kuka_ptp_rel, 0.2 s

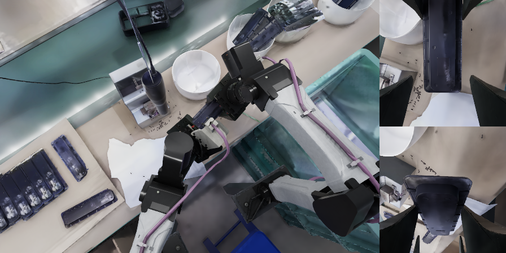R joints -1 83 72 -59 -3 70, 313 -184 165, 34 5 -94, -89 -31 -34, 56. L joints -46 80 52 -2 10 29, 278 -88 169, 46 -73 -50, -88 -32 -34, 76. Camera 153 0 759, 23 -13 -96, -50 -87 0

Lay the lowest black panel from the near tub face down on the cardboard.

R: GRIP(44.0)
L: PTP_REL {A1 0.23, A2 1.09, A3 -0.34, A4 1.49, A5 0.21, A6 0.08}
L: GRIP(77.7)
